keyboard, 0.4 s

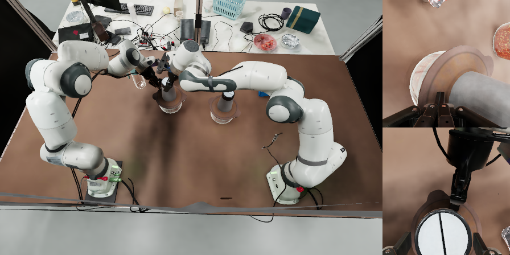R -129 874 673, -38 92 12, 31 1 95, 88. L -183 982 718, 52 79 -31, 69 -61 -40, 0. Camera 1110, 1 91 42, 100 -1 0

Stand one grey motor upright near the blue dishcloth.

R> x52
